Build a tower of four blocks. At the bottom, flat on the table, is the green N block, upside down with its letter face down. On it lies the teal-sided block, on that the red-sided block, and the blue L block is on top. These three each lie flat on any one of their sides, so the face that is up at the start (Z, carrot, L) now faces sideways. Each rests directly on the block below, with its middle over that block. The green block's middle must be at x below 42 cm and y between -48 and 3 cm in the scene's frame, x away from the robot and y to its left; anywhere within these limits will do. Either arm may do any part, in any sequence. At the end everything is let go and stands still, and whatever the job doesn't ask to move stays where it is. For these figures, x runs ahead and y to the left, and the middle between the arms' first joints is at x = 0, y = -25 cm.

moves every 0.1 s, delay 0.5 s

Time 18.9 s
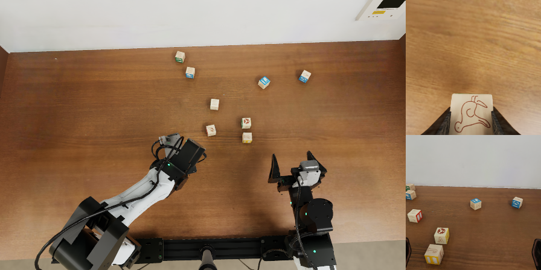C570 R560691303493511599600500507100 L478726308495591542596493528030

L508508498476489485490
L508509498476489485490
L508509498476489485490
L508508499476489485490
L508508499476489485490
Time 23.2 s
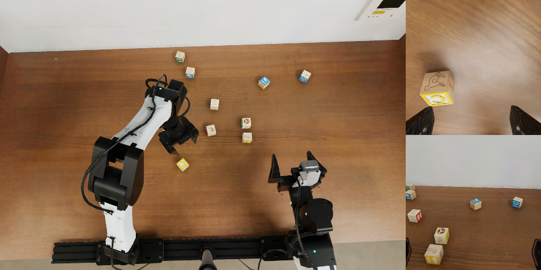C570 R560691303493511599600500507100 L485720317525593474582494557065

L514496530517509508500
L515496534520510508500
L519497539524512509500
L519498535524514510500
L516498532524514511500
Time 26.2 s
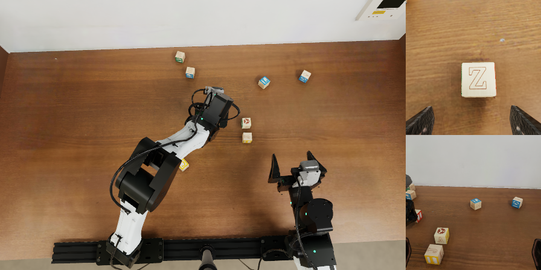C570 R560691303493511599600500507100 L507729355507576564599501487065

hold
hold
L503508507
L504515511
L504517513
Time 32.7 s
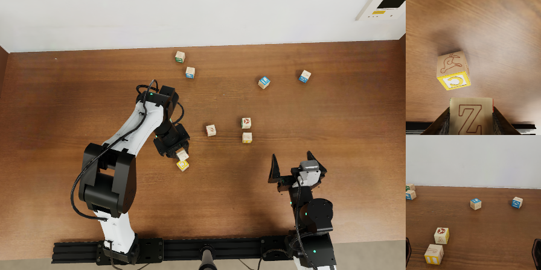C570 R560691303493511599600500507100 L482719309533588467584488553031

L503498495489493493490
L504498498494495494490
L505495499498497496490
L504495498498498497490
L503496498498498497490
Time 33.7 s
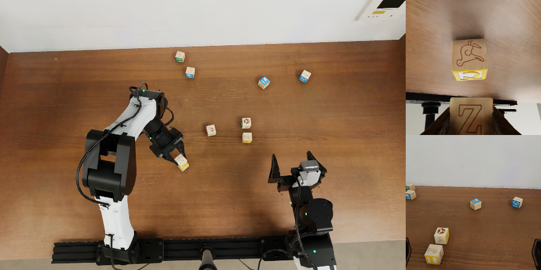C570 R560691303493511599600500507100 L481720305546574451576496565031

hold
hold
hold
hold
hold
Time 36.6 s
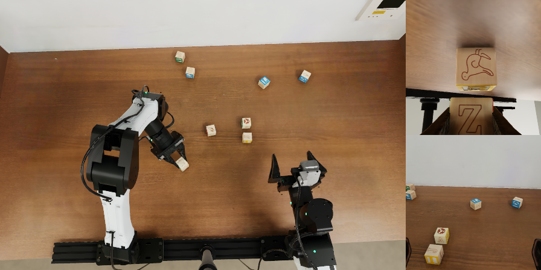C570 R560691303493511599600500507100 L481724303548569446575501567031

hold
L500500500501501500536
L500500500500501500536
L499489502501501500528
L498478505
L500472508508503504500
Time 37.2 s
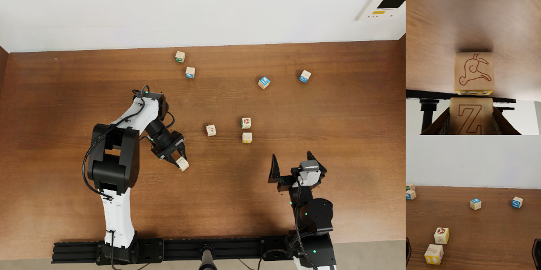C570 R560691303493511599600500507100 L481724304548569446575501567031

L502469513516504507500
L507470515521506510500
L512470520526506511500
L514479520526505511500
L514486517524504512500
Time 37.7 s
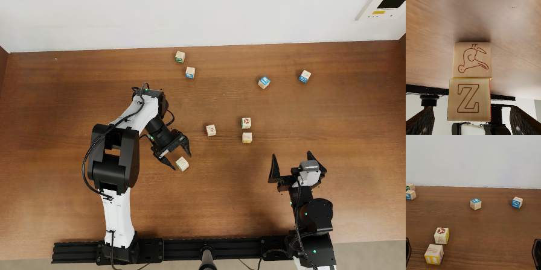C570 R560691303493511599600500507100 L481721305547569445575502566065

L513492516523503513500
L512494515522503514500
L510497513522503514500
L508499511522502514500
L505500509522502514500
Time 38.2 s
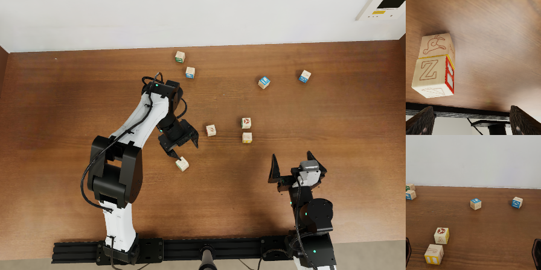C570 R560691303493511599600500507100 L488715311535586462581492558065

L502501507522502515500
L500501508523502515500
L499501508523503515500
L497500509524503515500
L496499509524503515500
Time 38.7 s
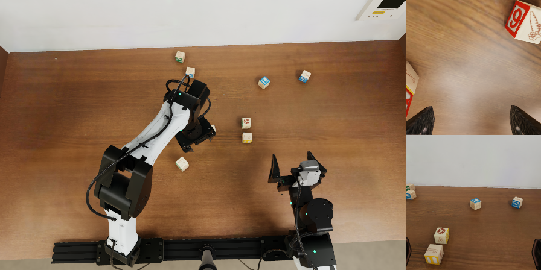C570 R560691303493511599600500507100 L498717318521597488587487548065

L494497509524502515500
L493496509525502515500
L492494509525502515500
L491493509525503516500
L490492510525503516500
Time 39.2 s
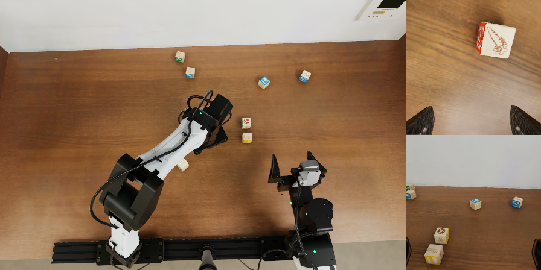C570 R560691303493511599600500507100 L504721322508598516592487537065

L489491509524504516500
L486491505518502514500
L486492505518503514500
L488493507520503514500
L487494503515503513500
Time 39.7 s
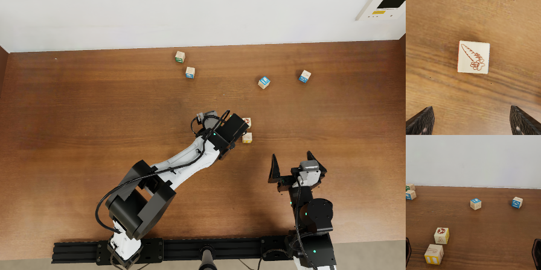C570 R560691303493511599600500507100 L508725325497589545595489528065

L486496501513502514500
L487498503514502514500
L487499501511501512500
L484503497505500512500
L484506496502499510500
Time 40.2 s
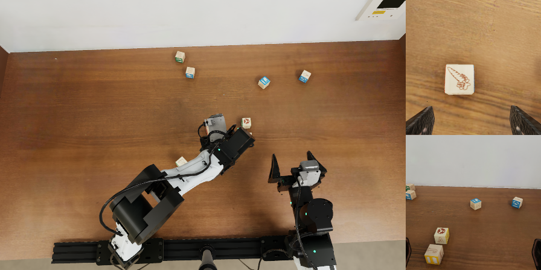C570 R560691303493511599600500507100 L510724329493574566598492520065

L486506496501499508500
L487506496500499507500
L488506496500500506500
L491505497500500505500
L494502498
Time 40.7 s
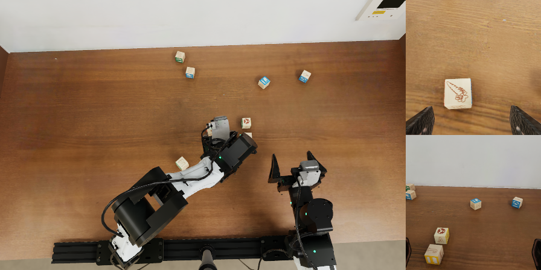C570 R560691303493511599600500507100 L510722331490564576599496516065

L498500500
hold
hold
hold
L500507504500498499500
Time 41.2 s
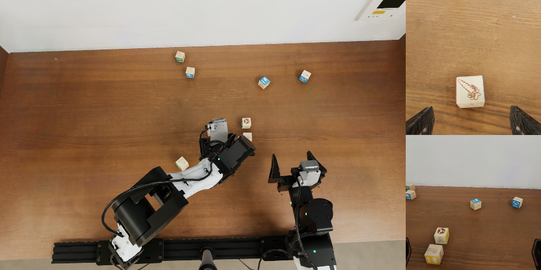C570 R560691303493511599600500507100 L507723330486563576599502516065

L499514508500497499500
L498518512500496499500
L498515514500495498500
L499508517501495497500
L502500517503495496500
L504496518504496495500
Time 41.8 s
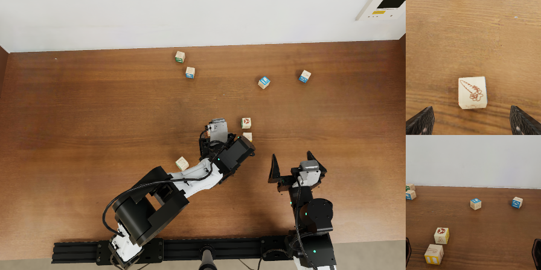C570 R560691303493511599600500507100 L507725330485563577599503516065

L505496517504497495500
L503497517503497495500
L502498516502498496500
L503498516502498496500
L504498516502499496500
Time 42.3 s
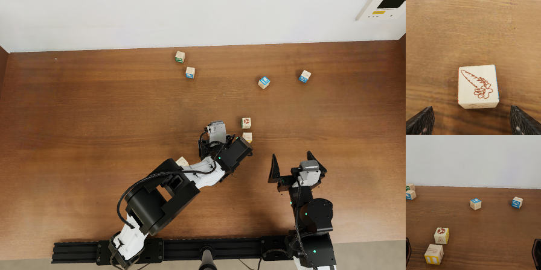C570 R560691303493511599600500507100 L505733331481564575598507519065

L504497514502499497500
L503497511
L504497510
L504497509
L503497509
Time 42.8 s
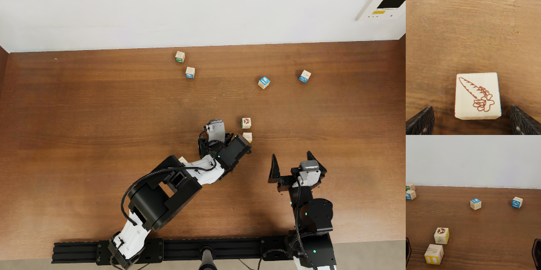C570 R560691303493511599600500507100 L505735334481563575598505520065

L503497509
L503497507
L503497505
L503497503
L502498501
hold
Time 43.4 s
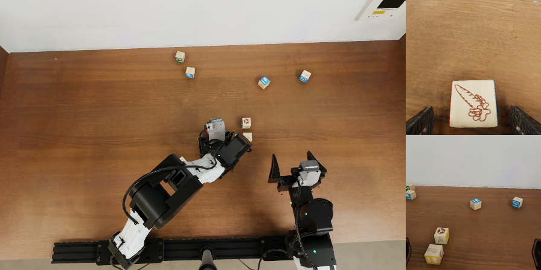C570 R560691303493511599600500507100 L505735335481562576598504521065

hold
hold
hold
hold
hold
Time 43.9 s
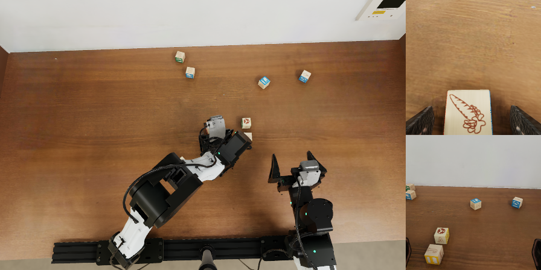C570 R560691303493511599600500507100 L506735337482562576598502521065

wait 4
L500499500500500500460
L500499500500500500460
L500499500500500500460
L500499500500500500469
L500499500500500500470
L500499500500500500470
L499491499498499498490
L498484497496499497490
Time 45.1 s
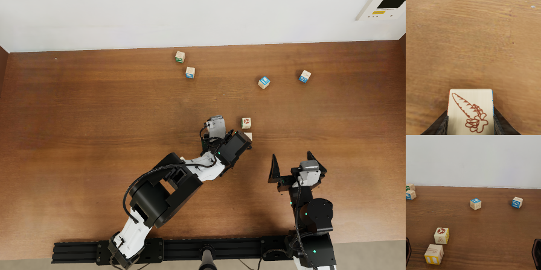C570 R560691303493511599600500507100 L506735337482562576598502521031

L494473492491497492490
L492464488487495487490
L493458486486493482490
L495457485486492478490
L494465480484492478490
L493472478482493479490
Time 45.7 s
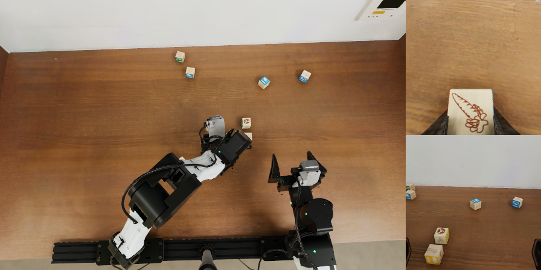C570 R560691303493511599600500507100 L504734335480566572597507521030

L493477477481493479490
L494478477481493479490
L496479477481493480490
L497480478481493480490
L499483479481493480490
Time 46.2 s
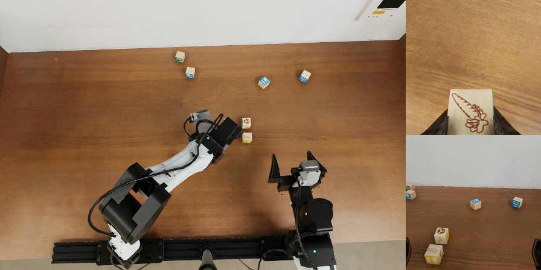C570 R560691303493511599600500507100 L496722327483584551595501530030

L499485480481493480490
L500486481481494480490
L500486482481494480490
L501487484481495480490
L503490485481495481490
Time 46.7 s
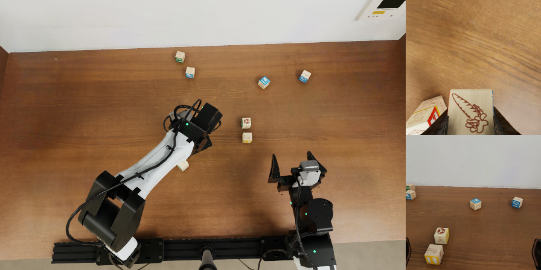C570 R560691303493511599600500507100 L488716317495597522591495541030

L507494490487498485490
L507499490486498486490
L505502488484498487490
L503503490485498489490
L504503492486498488490
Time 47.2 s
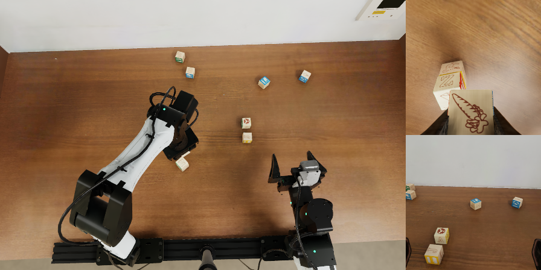C570 R560691303493511599600500507100 L483712310512599494584493554030

L504502492485497487490
L503502493486497488490
L504503493486497488490
L505503493485497487490
L506503495489498489490
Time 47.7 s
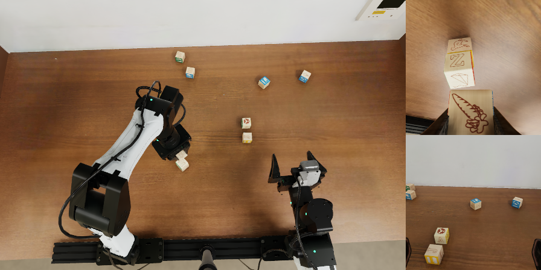C570 R560691303493511599600500507100 L482710307526594477580493560030

L506502498494499492490
L507500499497500495490
L506499499498500496490
L505501498498500497490
L505501497497500497490
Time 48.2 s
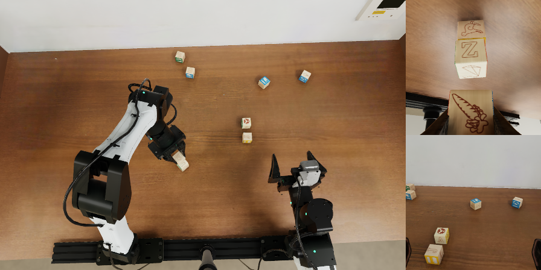C570 R560691303493511599600500507100 L480711304537585462576496565030

L504502497497500498490
L502502498
hold
hold
hold
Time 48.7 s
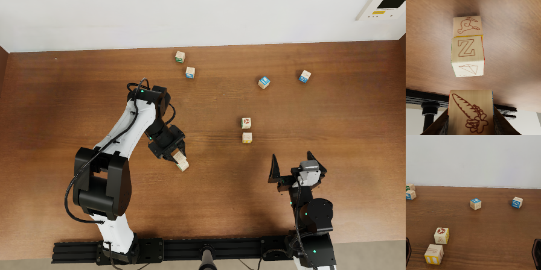C570 R560691303493511599600500507100 L481711304540583461576494565030

hold
L501503499499500500490
L501507498497500501490
L501507498
L500508499
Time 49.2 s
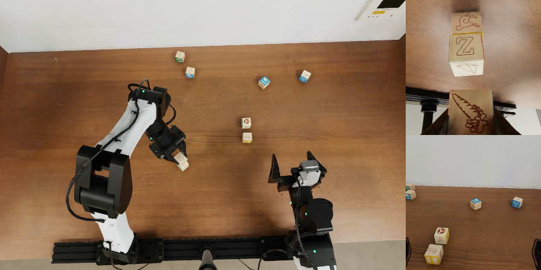C570 R560691303493511599600500507100 L482711304542581459575495565030

L500507499498500501490
L500509499497500501490
L500509500497500501490
L500508500
L501506501498500501490
L501504501
L501503501
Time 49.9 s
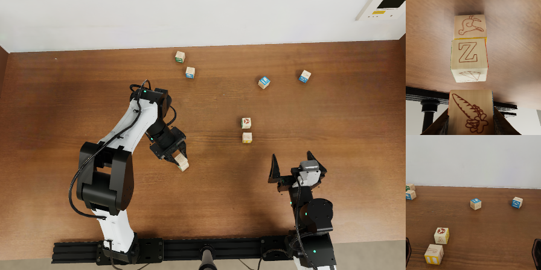C570 R560691303493511599600500507100 L482714303541580456575497566030

hold
hold
hold
hold
L500500500500500500536
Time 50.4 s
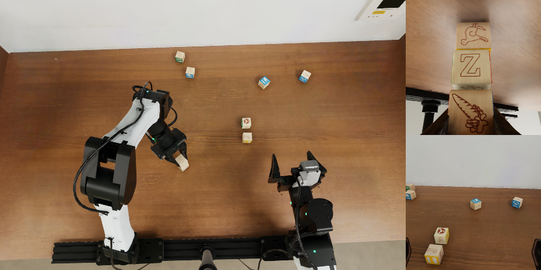C570 R560691303493511599600500507100 L482717303540578453575501566030

L500499500500500500536
R499499509499502500500 L497489501502501501528
R497497518499503501500 L493478502503501502500
R496506529494506501500 L484470502510504504500
R496510535493509501500 L476464501516506505500
R498507533493510502500 L474462500518508506500
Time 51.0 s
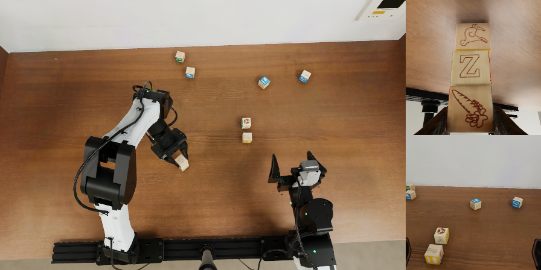C570 R560691303493511599600500507100 L482717303540579453575500566051

R499502536496512502500 L468464498520508506500
R498488543501512504500 L464470496520509507500
R496486545502511504500 L463475493518509508500
R496493544501512504491 L462479486517509509500
R494494546503512504491 L461484483516509510500
